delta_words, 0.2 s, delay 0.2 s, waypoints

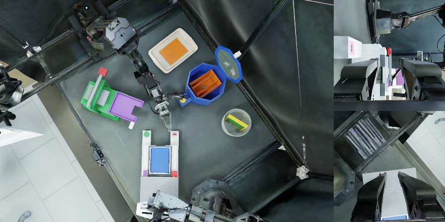R -24 1092 -239, -5 90 -44, -99 0 10, 21. L 26 1180 106, 39 -1 -92, 0 -100 1, 32. Camera 1283, 1 99 16, 100 -1 0

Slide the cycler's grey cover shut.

R right 4 down 2 near 14 tipaway 1 ccw 3 close 1 L right 0 tipaway 0 open 1
